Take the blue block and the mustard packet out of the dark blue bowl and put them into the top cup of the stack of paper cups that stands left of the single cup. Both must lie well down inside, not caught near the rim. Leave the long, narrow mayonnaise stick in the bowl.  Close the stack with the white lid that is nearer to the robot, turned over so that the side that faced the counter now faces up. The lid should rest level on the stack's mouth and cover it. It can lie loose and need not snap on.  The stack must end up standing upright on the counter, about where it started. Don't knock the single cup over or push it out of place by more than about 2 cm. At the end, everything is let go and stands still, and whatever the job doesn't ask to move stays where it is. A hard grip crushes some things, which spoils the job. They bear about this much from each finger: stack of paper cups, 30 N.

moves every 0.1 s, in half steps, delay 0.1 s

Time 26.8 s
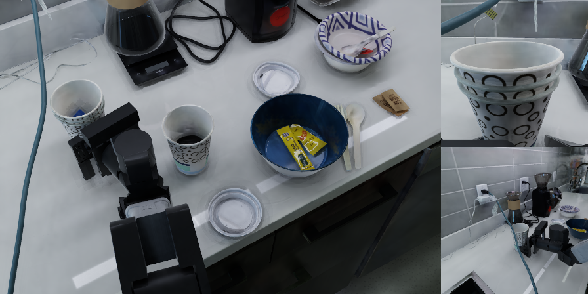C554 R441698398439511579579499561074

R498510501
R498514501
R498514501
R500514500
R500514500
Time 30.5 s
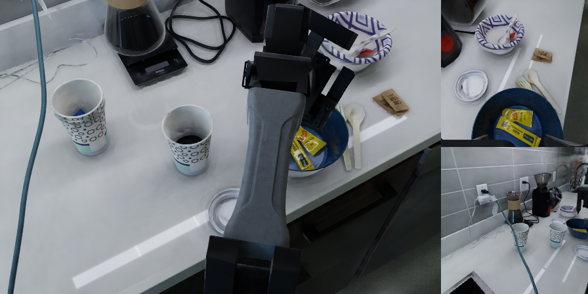C554 R537669390546568557576503435072

R510592499489506506500
R499576496491504505500
R494550496493502504500
R494536494495502504500
R494526494
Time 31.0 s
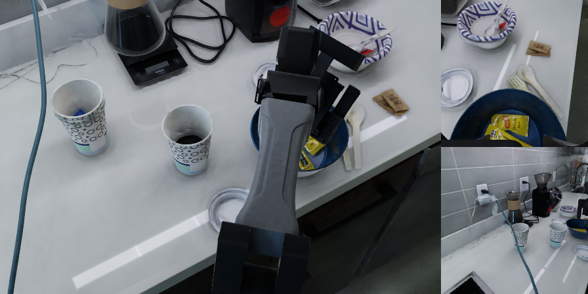C554 R541680391547570554574502433069

R494524494
R493522492
R493522492
R493522492
R496514493
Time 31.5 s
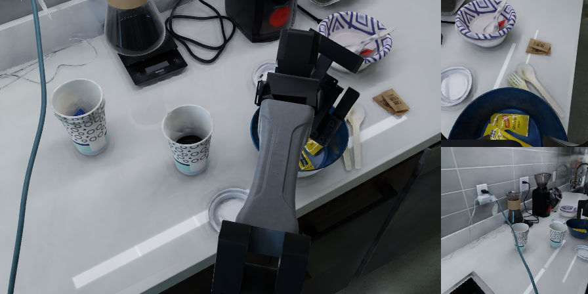C554 R541682391547571553574501433069

R495502497
R496498499
R497496499
R498496501
R500492500
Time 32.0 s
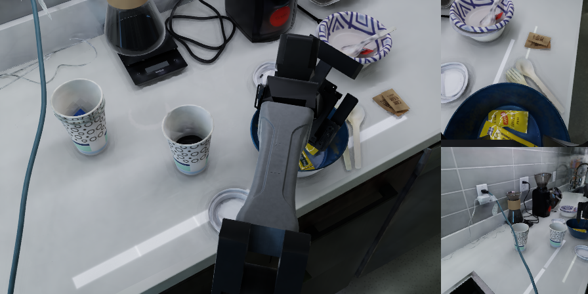C554 R540684390547572551573501432069

R500492500
R500492500
R500492500
R500492500
R500492500
R500492500
R500492500
R500492500
R500492500
R500492500
R500492500
R500494500
R500494500
R500494500
R502504512
R505514521
R508528535
R511544545
R510576541494502500500
R510596535488502502500
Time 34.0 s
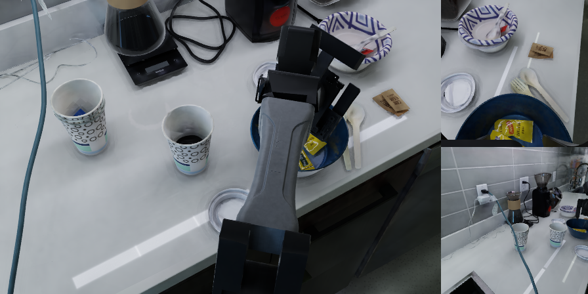C554 R541682395547569555573504432069

R508594523486502503500
R506582513486502503500
R504568507488502502500
R503562508490502501500
R504564505490502501500
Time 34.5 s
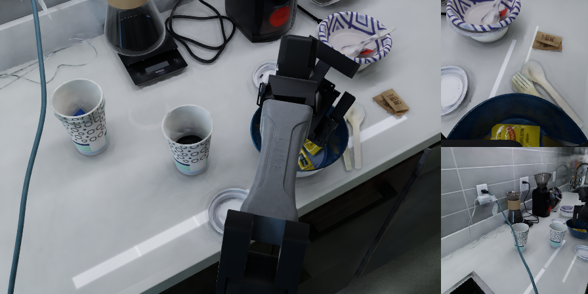C554 R542691397547572551573501432069

R503568503488502502500
R503568503488502502500
R503568503488502502500
R503560503490502501500
R503552503492502501500
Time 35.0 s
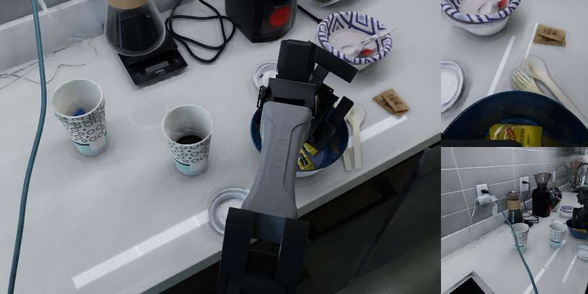C554 R542696397546574549573500432069

R503546503492502501500
R503546503492502501500
R505546503494502500500
R505546503494502500500
R504544501492502501495
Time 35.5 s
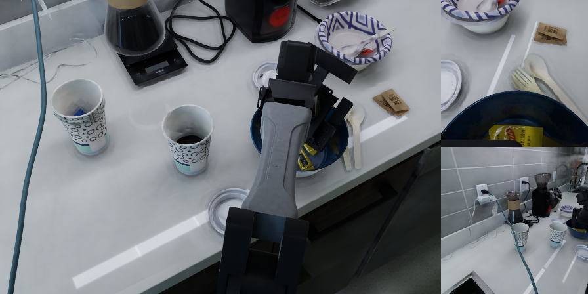C554 R542697398546574549573500432069

R501536497494502500495
R501520497496502501495
R503512497498502501495
R503512497498500501495
R501512496496500499495
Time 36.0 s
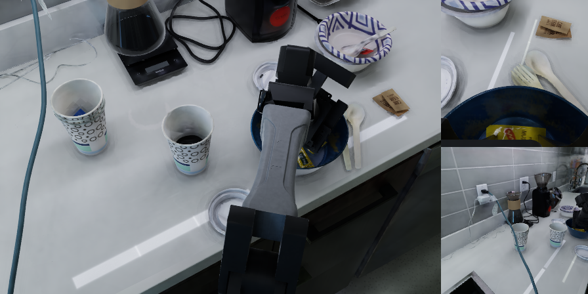C554 R542700398546575548573499431055

R499512496496500499495
R499512496496500499495
R501510496497500499495
R501510496497500499495
R503512495496500499495
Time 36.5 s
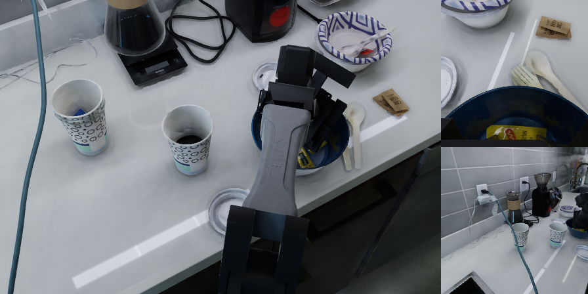C554 R542700398546575548573499431050

R501500496498500501508
R501486497502500499500
R501474497
R499464498506500498500
R499462498506500498500
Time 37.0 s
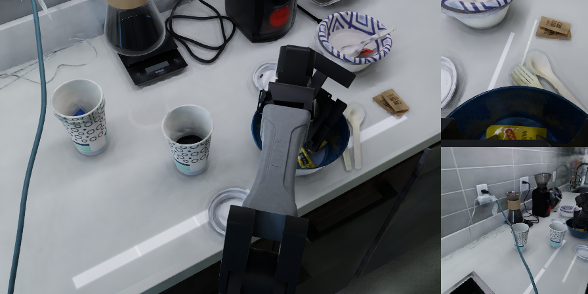C554 R542700398546575548573499431049

R500464500506500498500
R500464500506500498500
R500464500506500498500
R500464500506500498500
R502464499506500498500
R502464499506500498500
R500466500506500498500
R500466500506500498500
R501466502506500498500
R501468504508500499500
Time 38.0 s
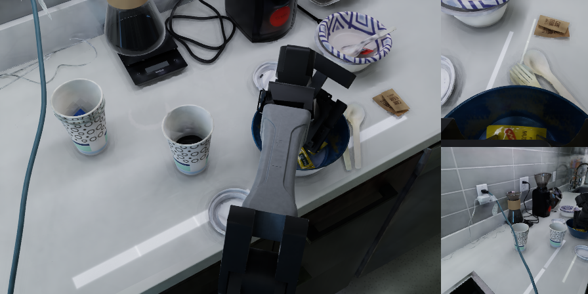C554 R542700397546575547572498431049

R500470506508500499500
R500476506506498500500
R497490505
R497504505
R497506505
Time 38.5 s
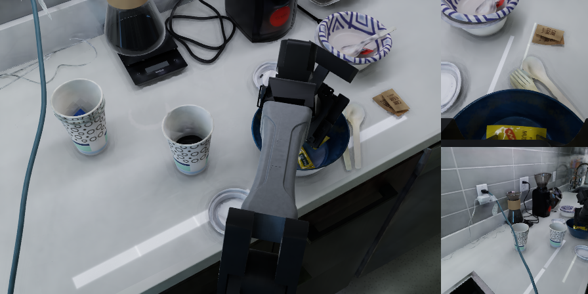C554 R542695397547574549572500431049

R499506503
R499508503
R497508503
R497508503
R499506503
R499506503
R499506503
